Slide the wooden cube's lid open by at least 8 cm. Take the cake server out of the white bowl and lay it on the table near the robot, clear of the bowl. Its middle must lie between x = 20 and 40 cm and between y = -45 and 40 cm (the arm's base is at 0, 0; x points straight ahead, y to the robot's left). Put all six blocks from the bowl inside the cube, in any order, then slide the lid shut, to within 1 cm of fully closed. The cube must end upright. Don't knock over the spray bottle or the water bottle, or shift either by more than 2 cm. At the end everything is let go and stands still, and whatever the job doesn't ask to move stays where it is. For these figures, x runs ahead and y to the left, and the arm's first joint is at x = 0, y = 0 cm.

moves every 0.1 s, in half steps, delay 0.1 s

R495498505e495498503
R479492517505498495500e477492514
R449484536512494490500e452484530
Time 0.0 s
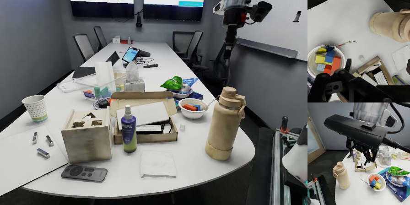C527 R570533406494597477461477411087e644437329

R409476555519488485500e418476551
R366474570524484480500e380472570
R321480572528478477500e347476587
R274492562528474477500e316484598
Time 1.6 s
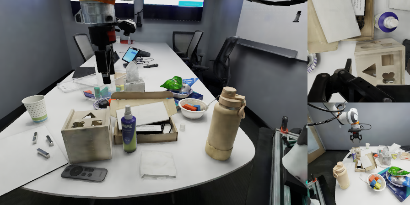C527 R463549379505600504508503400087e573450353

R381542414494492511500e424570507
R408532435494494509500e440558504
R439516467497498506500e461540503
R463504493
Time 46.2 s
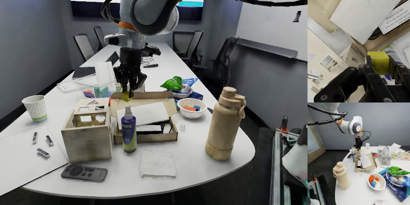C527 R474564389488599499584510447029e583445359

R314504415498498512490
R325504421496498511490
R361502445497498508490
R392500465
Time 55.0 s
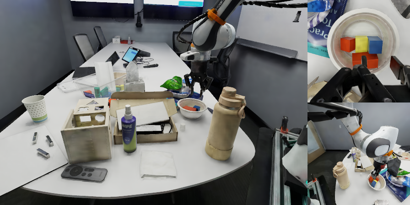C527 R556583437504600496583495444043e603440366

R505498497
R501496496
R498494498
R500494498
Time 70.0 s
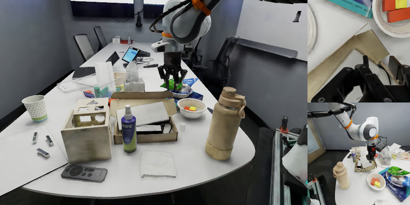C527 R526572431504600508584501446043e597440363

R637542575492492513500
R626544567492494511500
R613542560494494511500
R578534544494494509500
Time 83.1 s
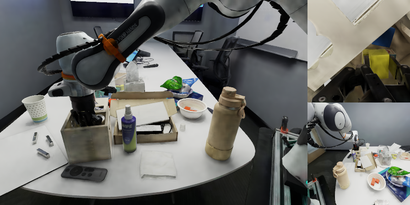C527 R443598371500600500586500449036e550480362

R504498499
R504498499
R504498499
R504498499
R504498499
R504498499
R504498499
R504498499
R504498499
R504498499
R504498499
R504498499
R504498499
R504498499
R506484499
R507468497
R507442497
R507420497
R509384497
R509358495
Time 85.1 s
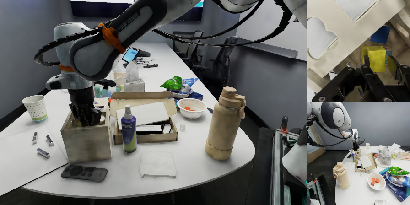C527 R443590372500600500586500449036e553476362

R527348507498506500500
R544350518498512502500
R582394543496528501500
R617438565496540501500
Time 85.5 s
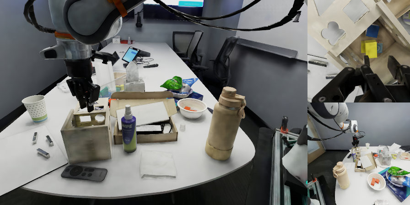C527 R445567374500600501584501446036e559465361

R644482582494550499500
R657506590496556501500
R658516593497558504500
R661516591499560506500
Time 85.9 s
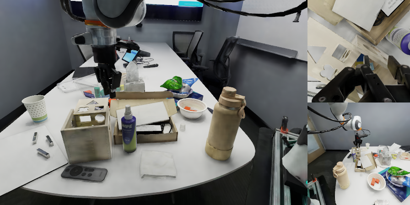C527 R465563388502600499570498428036e572454362

R659512589499560506500
R657508588499560506500
R653508588499560506500
R649512589501560508500
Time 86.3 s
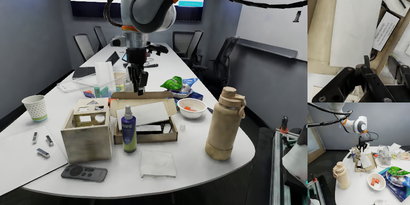C527 R489566403503600498546496411036e584446362

R647516587501560508500
R648522585501560506500
R646526580501560506500
R645530578501560506500
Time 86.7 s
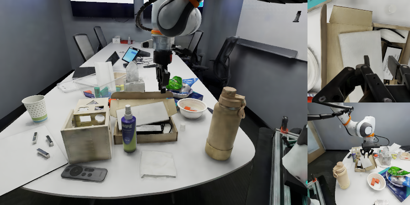C527 R514570417503600496518496402036e593441361

R643536576501560506500
R643542574503558507500
R630544568503554507500
R620544560503550505500
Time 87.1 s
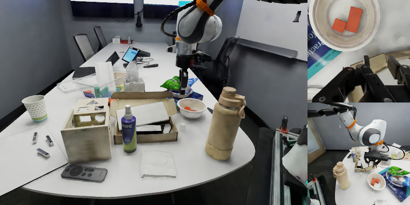C527 R539577429502600495490495401036e599440362

R586532543503538505500
R555524532503528505500
R521512522505518507500
R499504516505512507500
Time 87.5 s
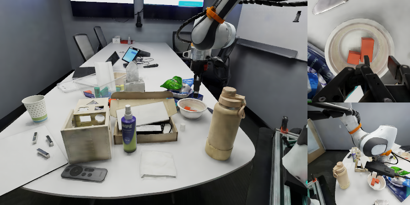C527 R555583434502600494472495404036e602439364

R489500514505508505500
R487498516505506505500
R487498516505506505500
R487498516505504505500
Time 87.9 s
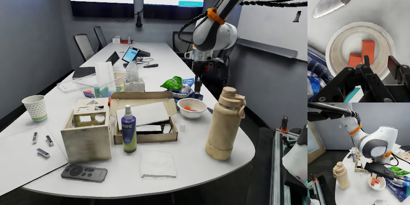C527 R555583434501600494470495405036e602439364

R490498512503504505500
R492500509
R495502505
R497502504
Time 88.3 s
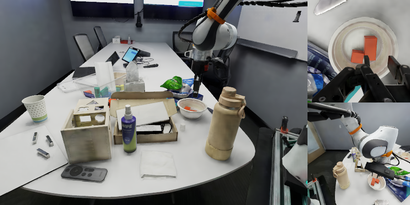C527 R554583435499600496468496405036e602439364

hold
hold
hold
hold
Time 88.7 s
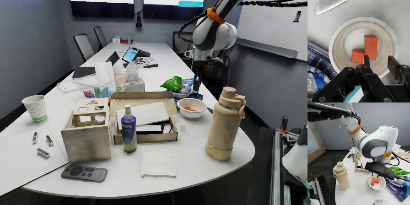C527 R554583436499600496468496405036e602440364

hold
hold
hold
hold
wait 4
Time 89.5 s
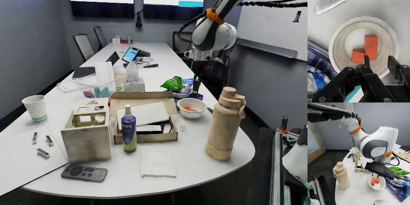C527 R554583436499600496468496405036e602440365

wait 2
R500512500
R500524500
R498556500
R494582501
R494596499502498498500
R494598499
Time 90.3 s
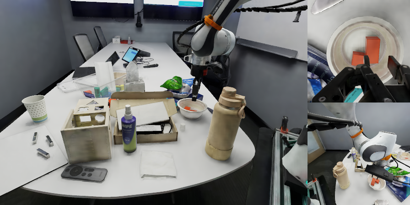C527 R554590436499600496468496405036e599442368

R494586499
R496574501
R495556503
R496546501
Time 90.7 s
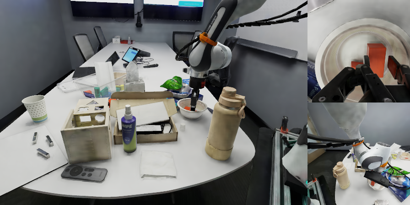C527 R554603435500600497469497405036e593448376

R494528501
R494514499
R494504499
R494498497
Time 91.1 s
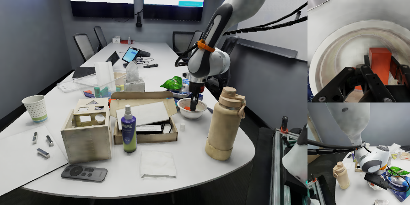C527 R554608435500600497468497405036e591451379

R494496497500500502464
R496496497500500502464
R496496497500500502467
R497498495500500502471
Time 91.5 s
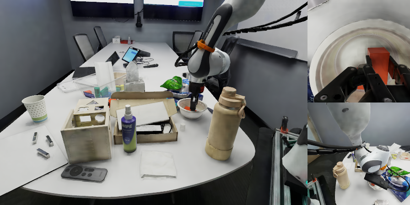C527 R554608435500600497468497405030e591451379

R497498495500500502471
R496498497500500502471
R498498498
hold
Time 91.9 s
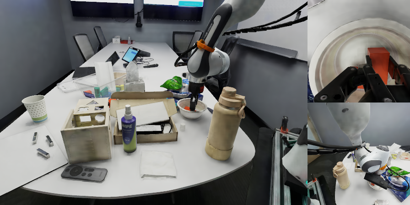C527 R553608435499600497468497405030e591451379

hold
hold
hold
hold
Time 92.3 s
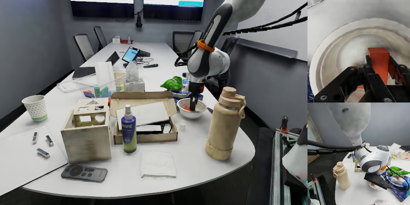C527 R553608435499600497468496405030e591451380

hold
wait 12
R500482500
R500468498
R503438496
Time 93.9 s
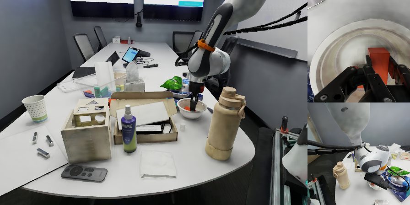C527 R553607435499600497468497405030e592450379

R505412493
R506368489
R509334485
R495314481499494496490
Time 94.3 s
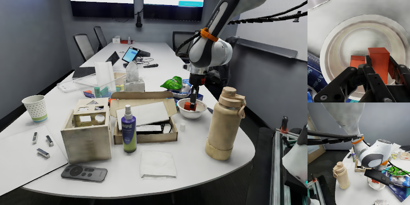C527 R552595436498600497469497405030e597445371

R482308477501490496490
R447348466501480496490
R416390459501474496490
R377444448501462494490
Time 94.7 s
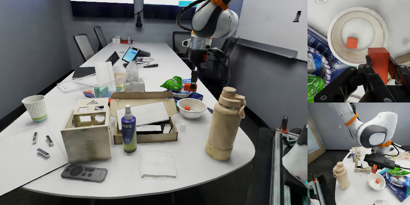C527 R547569433496600498475497403030e606436356

R352482442501454494490
R339504433499448492490
R336514431499446492490
R336518429499446492490
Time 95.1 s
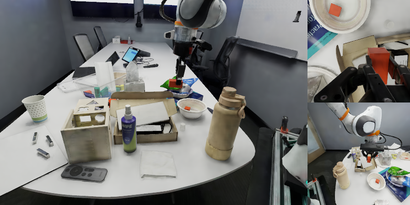C527 R526562421496600499497499400030e603436352

R336520429499446494490
R336518427501446494490
R335518422501446492490
R335516420501444492490
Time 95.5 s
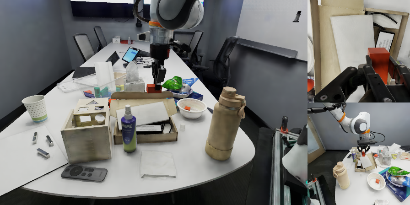C527 R502563406496600499525500403030e594439355

R334518418501444492490
R334518418501446494490
R332520418503446494490
R330522417503446492490
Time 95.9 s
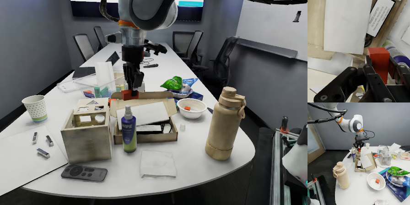C527 R479563390497600499552501414030e583445357

R328524417503446492490
R337524425503450492490
R345526432503454494490
R378526456503466494490
